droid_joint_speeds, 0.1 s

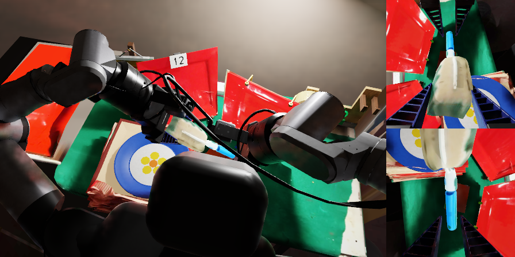R joints 4 -146 -49 -125 37 -49 62, 303 -57 197, 26 41 -88, 97 -9 24, 34. L joints -94 86 -40 -115 -52 -76 -54, 307 77 247, 13 -62 -77, -96 13 -26, 64. Camera -76 -40 843, 55 13 -83, 24 -97 0

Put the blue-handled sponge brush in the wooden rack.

[0.07, -0.18, -0.06, 0.06, -0.03, 0.10, 0.03, 0.67, 0.00, 0.00, 0.00, 0.00, 0.00, 0.00, 0.00, 0.77]
